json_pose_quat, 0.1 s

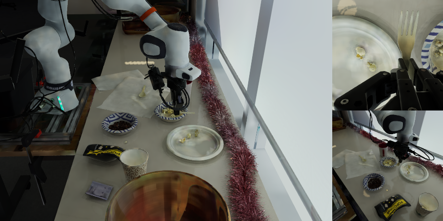R 534 -264 98, 1 1 -100, -16 99 0, 10. Camera 463 -1282 738, 2 85 -53, 100 -3 0
{"arm": {"position": [0.534, -0.264, 0.098], "rotation": [0.003, -0.081, 0.997, 0.003], "gripper": 0.010}}

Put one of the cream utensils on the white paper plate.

{"arm": {"position": [0.582, -0.327, 0.086], "rotation": [-0.002, -0.199, 0.980, -0.001], "gripper": 0.000}}
